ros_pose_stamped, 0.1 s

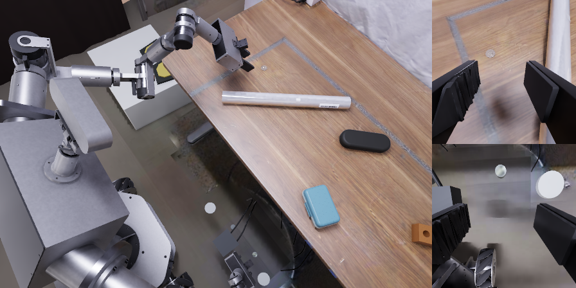R 481 -411 -457, 23 0 -97, -3 -100 0, 72. L 853 137 100, 59 -27 -76, -42 -91 0, 50. Base. Camera 396 -326 890, 22 31 -92, 82 -58 0
right_pose: {position: {x: 0.4815, y: -0.4112, z: -0.4569}, orientation: {x: -0.993, y: 0.014, z: -0.117, w: 0.000}}
right_gripper: {position: 0.0718}
left_pose: {position: {x: 0.8530, y: 0.1366, z: 0.0995}, orientation: {x: 0.916, y: -0.202, z: 0.339, w: 0.072}}
left_gripper: {position: 0.0496}
base: {forward: 0.0000, left: 0.0000, turn_left: 0.000}

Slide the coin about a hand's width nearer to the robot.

right_pose: {position: {x: 0.4815, y: -0.4112, z: -0.4569}, orientation: {x: -0.993, y: 0.014, z: -0.118, w: 0.000}}
left_pose: {position: {x: 0.8614, y: 0.1351, z: 0.0945}, orientation: {x: 0.917, y: -0.199, z: 0.338, w: 0.073}}
left_gripper: {position: 0.0480}
base: {forward: -0.0001, left: 0.0000, turn_left: 0.000}
